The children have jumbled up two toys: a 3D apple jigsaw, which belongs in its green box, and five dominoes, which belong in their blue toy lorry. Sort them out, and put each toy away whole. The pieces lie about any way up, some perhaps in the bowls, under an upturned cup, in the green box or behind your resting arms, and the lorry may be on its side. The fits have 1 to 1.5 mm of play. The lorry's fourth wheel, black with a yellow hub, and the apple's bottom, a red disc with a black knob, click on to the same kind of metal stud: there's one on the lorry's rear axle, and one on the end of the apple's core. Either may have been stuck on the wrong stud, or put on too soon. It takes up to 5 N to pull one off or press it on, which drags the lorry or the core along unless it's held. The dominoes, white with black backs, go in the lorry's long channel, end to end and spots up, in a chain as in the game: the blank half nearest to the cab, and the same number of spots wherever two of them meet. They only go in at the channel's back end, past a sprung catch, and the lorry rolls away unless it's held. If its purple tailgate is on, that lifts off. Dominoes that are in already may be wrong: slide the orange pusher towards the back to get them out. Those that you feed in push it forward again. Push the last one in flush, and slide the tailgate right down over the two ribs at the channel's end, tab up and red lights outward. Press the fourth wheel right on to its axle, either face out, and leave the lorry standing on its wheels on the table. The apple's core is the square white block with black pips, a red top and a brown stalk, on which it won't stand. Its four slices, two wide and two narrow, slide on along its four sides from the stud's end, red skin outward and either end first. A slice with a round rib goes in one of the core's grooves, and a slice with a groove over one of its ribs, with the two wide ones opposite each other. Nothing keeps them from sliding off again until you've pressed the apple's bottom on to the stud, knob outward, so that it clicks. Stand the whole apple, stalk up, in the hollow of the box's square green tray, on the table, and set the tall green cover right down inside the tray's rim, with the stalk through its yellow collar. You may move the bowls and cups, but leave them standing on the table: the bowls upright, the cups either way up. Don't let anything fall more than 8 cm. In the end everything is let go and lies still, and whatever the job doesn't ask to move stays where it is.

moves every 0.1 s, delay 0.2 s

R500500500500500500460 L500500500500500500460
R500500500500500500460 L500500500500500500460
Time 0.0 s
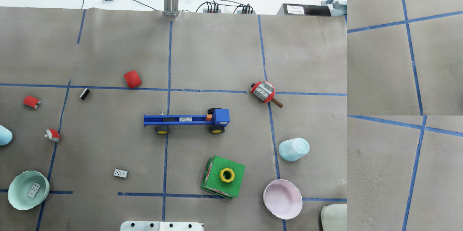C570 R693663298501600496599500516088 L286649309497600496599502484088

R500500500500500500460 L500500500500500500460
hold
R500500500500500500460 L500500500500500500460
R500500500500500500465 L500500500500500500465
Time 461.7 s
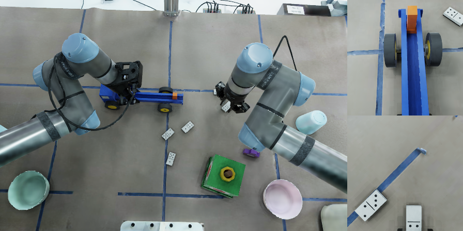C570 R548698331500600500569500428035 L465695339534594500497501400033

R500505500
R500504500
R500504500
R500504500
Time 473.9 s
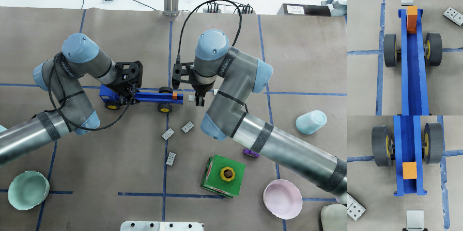C570 R521693337500600500508500600021 L465695339534594500497501400033

R498499500
hold
hold
hold
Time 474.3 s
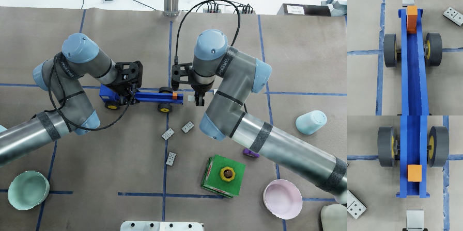C570 R520693337500600500503500600021 L465695339534594500497501400033

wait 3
R499499498
R498498497500502500490
R497498497
R496497497
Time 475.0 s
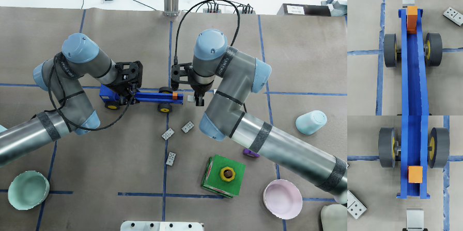C570 R520693337501600500503500600021 L465695339534594500497501400033

R496498498
R495498499
R495499499
R495499500
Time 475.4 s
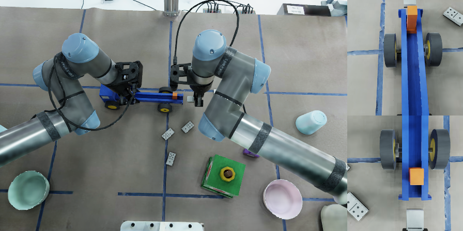C570 R519692337501600500504500600021 L465695339534594500497501400033

R496500500
R496500500
R496500500
R496500500
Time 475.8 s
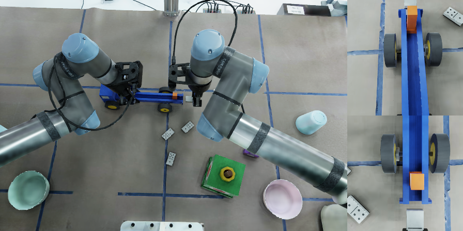C570 R518692337500600500504500600021 L465695339534594500497501400033

R496500500
R496500500
R497501500
R498501500
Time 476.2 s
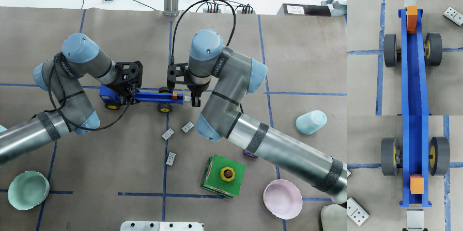C570 R517692337500600500504500600021 L465695339534594500497501400033

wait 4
R499500500
hold
R498499500
R498499500
R498500500
R498500500
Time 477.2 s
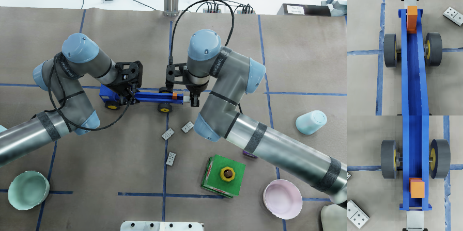C570 R516692337500600500504500600021 L465695339534594500497501400033

hold
R498500500
R498500500
R498500500
R497500500
R497500500
R497500500
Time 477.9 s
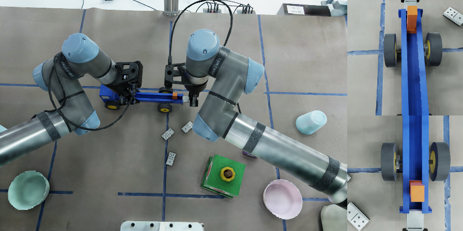C570 R515692337500600500504500600021 L465695339534594500497501400033

R496500500
R496500500
R496500500
R497500500
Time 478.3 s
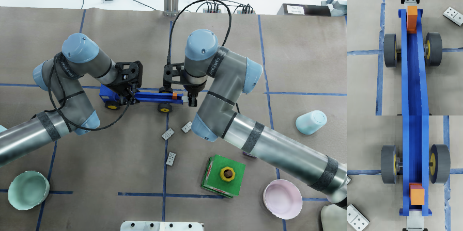C570 R514692337500600500504500600021 L465695339534594500497501400033

R497500501
R497500501
R497500501
R497500501
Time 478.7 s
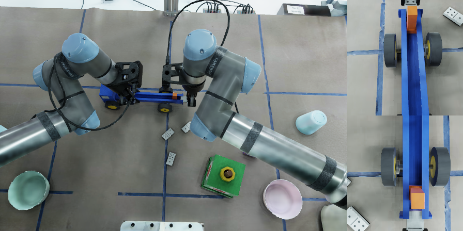C570 R514692337501600500504500600021 L465695339534594500497501400033

R497500500
R496500500
R497499500
R497499500
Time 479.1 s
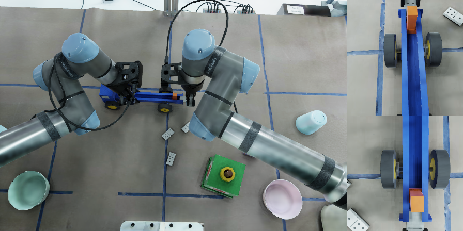C570 R513692337501600500504500600021 L465695339534594500497501400033

R497499501
R497500501
R497500501
R496500500
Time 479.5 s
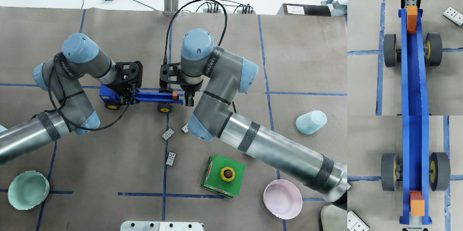C570 R512692337500600500504500600021 L465695339534594500497501400033

R497500500
R497500500
R497500500
R497500501
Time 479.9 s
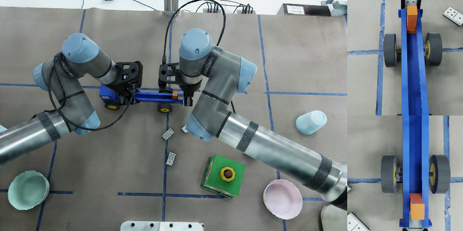C570 R511692337501600500504500600021 L465695339534594500497501400033

R497500501
R498500501
hold
hold
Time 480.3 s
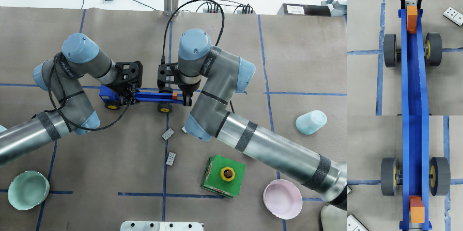C570 R510692337501600500504500600021 L465695339534594500497501400033

hold
R500499500500500501514
R500499500500500501511
R500499500500500501511
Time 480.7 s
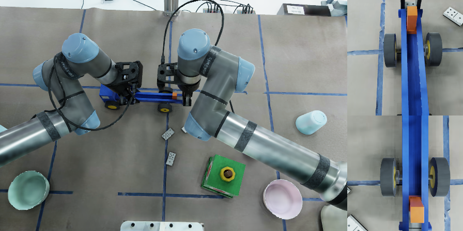C570 R510692337501600500504500600021 L465695339534594500497501400033

R499499500500500500511
R500499500500500500507
hold
hold
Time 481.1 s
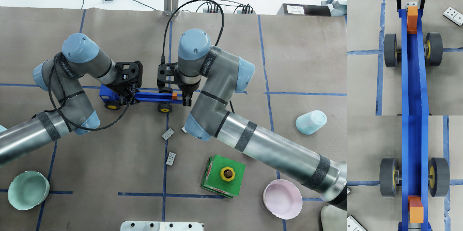C570 R510692337500600500504500600033 L465695339534594500497501400033

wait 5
R505481500
R510462500
R511452500
R512449500
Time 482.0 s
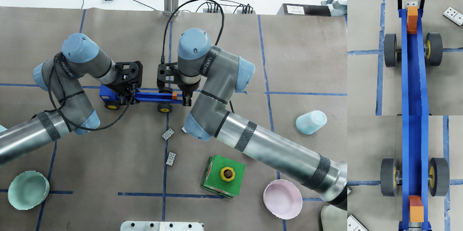C570 R510691337500600500504500600032 L465695339534594500497501400033

R509455495500503500505
R506461490500505500505
R503462479500512500505
R500461469500517500505
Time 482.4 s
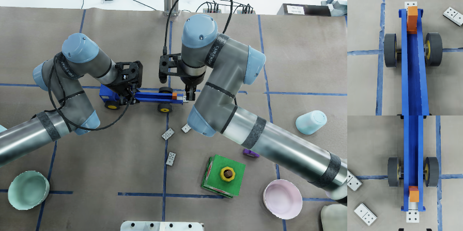C570 R512679336500600500505500600032 L465695339534594500497501400033

R499458460500522500500
R498456453500526500500
R498467461500521500500
R499478472500515500500
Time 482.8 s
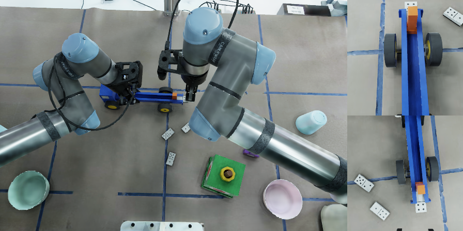C570 R512669330500600500517500599036 L465695339534594500497501400033

R500488484500508500500
R501495491499504499500
R501499496
R501501498
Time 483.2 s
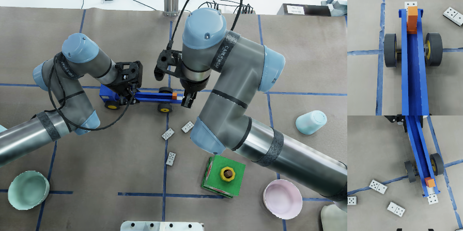C570 R511662323500600501531499595036 L465695339534594500497501400033

hold
hold
hold
hold
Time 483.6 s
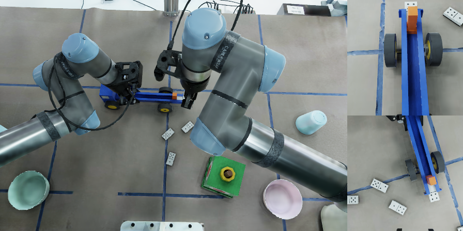C570 R511662322501600500532500595036 L465695339534594500497501400033

R500502500500502500500
R500503499501505500500
R500504499501509500500
R500506498501514500500
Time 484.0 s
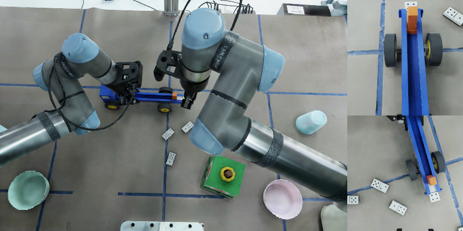C570 R511662322501600500532500595036 L465695339534594500497501400033

R501508497500518500500
R501509496500522500500
R501511496500525500500
R501512495500528500500
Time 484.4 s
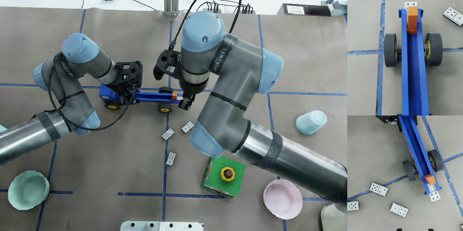C570 R511663321501600500542500591036 L465695339534594500497501400033

R501514495500531500500
R501515494500534500500
R501516493500537500500
R501517493500539500500
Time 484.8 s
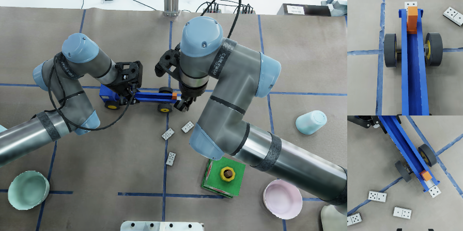C570 R510666320500600500561500579036 L465695339534594500497501400033

R501518492500541500500
R501519492500542500500
R500519492500543499500
R500519492500543499500
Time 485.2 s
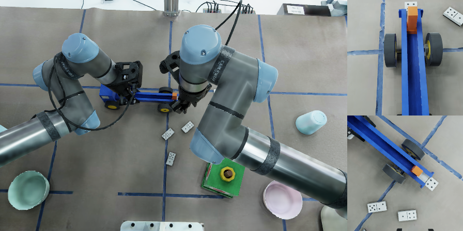C570 R510670319500600500583500556036 L465695339534594500497501400033

R500519491501544499500
R501519491501544500500
R501519491501544500500
R501519491500544500500
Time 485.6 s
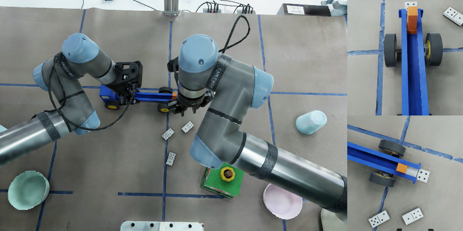C570 R510674316501600499597500523036 L465695339534594500497501400033

R501518491500543500500
R501518491500541500500
R501517492500540500500
R501516492500538500500
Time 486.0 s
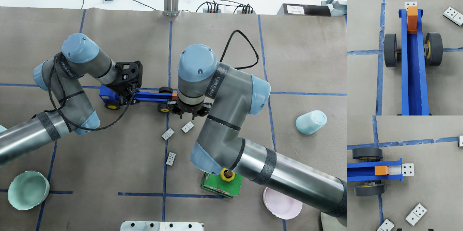C570 R510679314500600500599500486036 L465695339534594500497501400033

R501515493500536500500
R501514493500533500500
R501513494501530500500
R501512494501527500500
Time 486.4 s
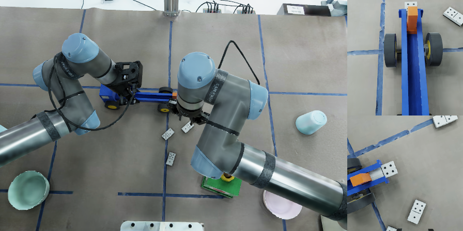C570 R509683312500600499589500455036 L465695339534594500497501400033

R501511495501524500500
R501509496500520500500
R502507497500516500500
R502505498500511500500
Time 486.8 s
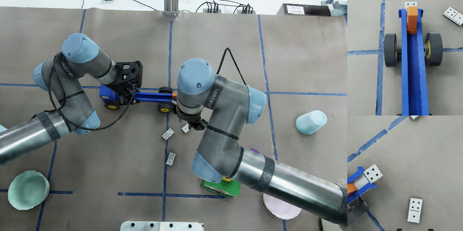C570 R509685311500600500577500436036 L465695339534594500497501400033

R502503499500507500500
R502502499500504500500
R502501500
hold
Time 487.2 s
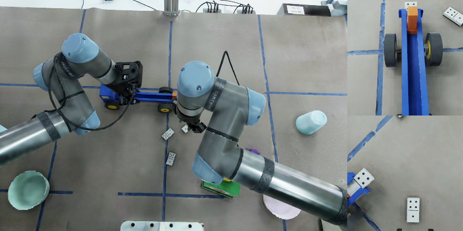C570 R509687310500600500569500428036 L465695339534594500497501400033

hold
hold
hold
hold
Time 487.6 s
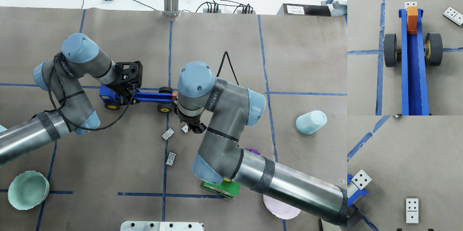C570 R510687310500600500568500427036 L465695339534594500497501400033

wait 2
R499506500
R499511501
R499516501
R500520500
R500520499
R500519499
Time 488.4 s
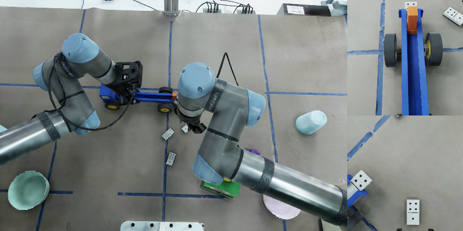C570 R510689310500600500568500427036 L465695339534594500497501400033

R500518499
R500517499
R500516500
R500513500
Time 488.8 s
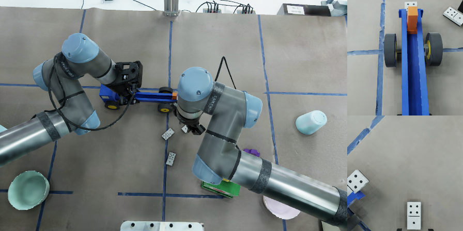C570 R509693310500600500568500427036 L465695339534594500497501400033

R500512499
R500511499
R500510499
R500509499
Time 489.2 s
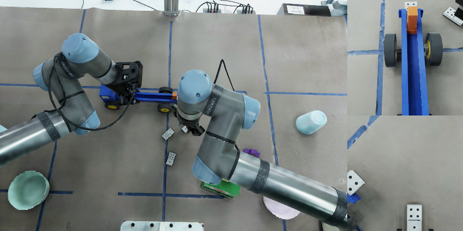C570 R510696311500600500568500427036 L465695339534594500497501400033

R500509499
R500508499
R500508499
R500507499
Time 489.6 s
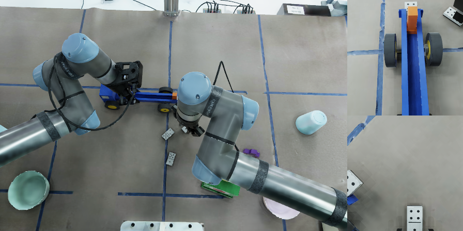C570 R509698310500600500568500427036 L465695339534594500497501400033

R500507499
R500506499
R500506499
R500506499
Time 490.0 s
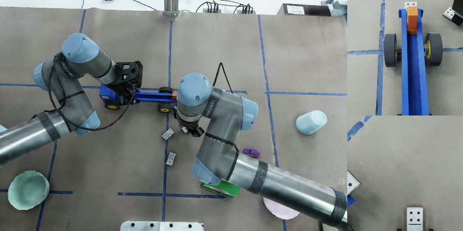C570 R510699310500600500568500427036 L465695339534594500497501400033

R500506499
R499506499
R499505499
R499505499
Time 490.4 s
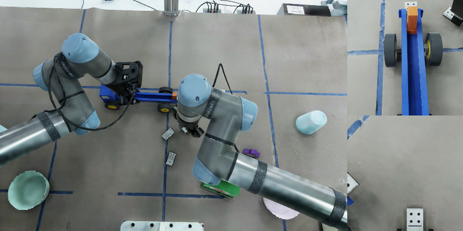C570 R510700310500600500568500427036 L465695339534594500497501400033

R499505500
R499505500
R499504500
R499503499
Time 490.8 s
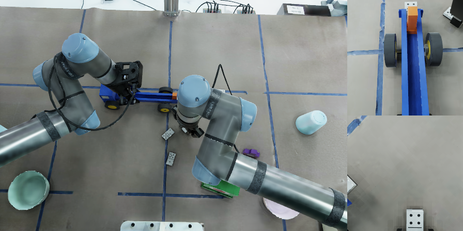C570 R510701310500600500568500427036 L465695339534594500497501400033

R499502499
R499502499
hold
R499501499500500500464
R500500500500500500464
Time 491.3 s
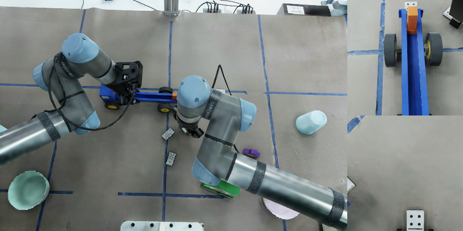C570 R510702310500600500568500427036 L465695339534594500497501400033

R500500500500500500464
hold
R500499500500500500476
R500499500500500500480
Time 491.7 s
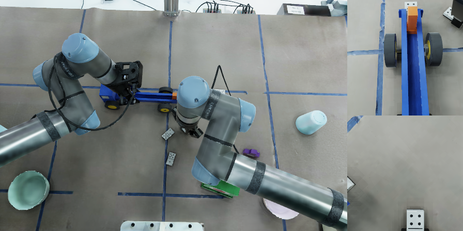C570 R509702310500600500568500427023 L465695339534594500497501400033

R500499500500500500480
R500500500500500500480
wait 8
R501478502500498500490
R502456503500496500490
R505439509500489500490
R508429515500483499490
